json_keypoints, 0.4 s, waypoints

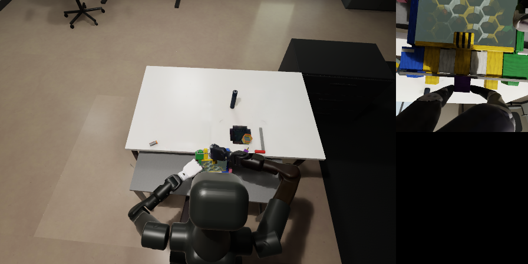R 486 -24 148, 62 11 -78, -17 98 1, 23, tips -10 87 172, -11 130 186, -17 88 124, -37 96 123, -56 103 119. L 407 51 41, 38 -38 -84, 53 -66 53, 0, tips -10 106 162, -12 138 165, 6 108 114, 22 106 114, 43 109 112. Camera -90 49 1281, 53 3 -85, 6 -100 1
{"right": {"points": [411.6, -37.5, 241.4, 489.8, -44.8, 148.2, 482.3, -2.8, 148.4], "thumb": [-10.0, 87.3, 172.3], "index": [-10.6, 130.4, 185.7], "middle": [-16.8, 88.4, 124.3], "ring": [-36.7, 96.4, 123.3], "little": [-56.1, 102.9, 119.4]}, "left": {"points": [361.4, 96.4, 142.1, 411.9, 44.1, 46.2, 401.2, 57.2, 35.5], "thumb": [-10.1, 105.9, 161.9], "index": [-11.5, 138.1, 165.4], "middle": [6.1, 108.5, 113.8], "ring": [22.4, 106.3, 113.7], "little": [42.8, 108.7, 112.5]}}

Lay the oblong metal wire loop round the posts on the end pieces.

{"right": {"points": [408.3, -31.7, 240.6, 485.5, -27.8, 148.3, 481.9, -8.1, 148.3], "thumb": [-10.0, 87.1, 172.4], "index": [-10.6, 130.2, 185.7]}, "left": {"points": [361.4, 97.0, 142.8, 411.8, 44.8, 46.7, 401.2, 57.9, 36.1], "thumb": [-10.1, 105.8, 161.9], "index": [-11.5, 137.9, 165.4]}}
